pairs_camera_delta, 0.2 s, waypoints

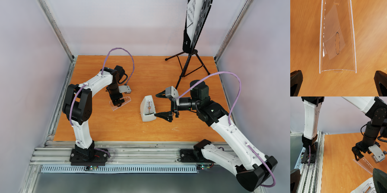R 57 37 709, -96 5 27, 10 -84 53, 92. L -179 17 998, -2 53 85, 44 76 -47, 92. Camera 942, 1 -51 -86

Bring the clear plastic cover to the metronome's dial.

R: grip=+1 | L: position x=-1 y=+6 z=+11 rotation rx=+0.5 ry=-0.5 rz=-1.3 grip=+1
